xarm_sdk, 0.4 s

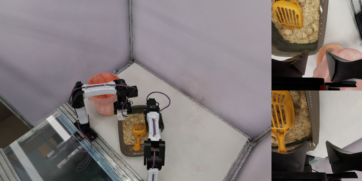R 301 -91 123, 24 -7 -97, 75 -62 23, 57. L 235 151 165, -19 -19 -96, -77 63 3, 57. Camera -155 -346 1200, 44 42 -79, 69 -72 0
right.set_servo_cartesian([300.8, -91.4, 122.6, 166.4, -5.4, 51.5])
right.set_gripper_position(560)
left.set_servo_cartesian([234.5, 151.3, 164.9, 178.1, -15.5, -128.8])
left.set_gripper_position(556)

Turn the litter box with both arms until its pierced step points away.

right.set_servo_cartesian([299.8, -90.1, 127.6, 166.4, -6.1, 51.5])
right.set_gripper_position(562)
left.set_servo_cartesian([228.4, 149.2, 149.1, 173.0, -17.4, -127.7])
left.set_gripper_position(565)
